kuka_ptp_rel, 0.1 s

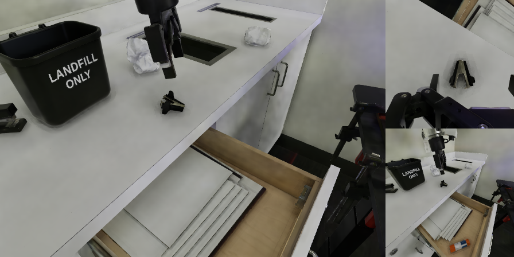R joints 8 33 4 -90 -3 112 -2, 629 120 113, -21 -5 -98, -23 97 0, 87. Camera 433 543 349, 27 -71 -66, -94 -35 -1

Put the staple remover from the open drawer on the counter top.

PTP_REL {A1 -0.01, A2 0.02, A3 0.00, A4 -0.05, A5 0.00, A6 0.07, A7 -0.01}
GRIP(87.8)
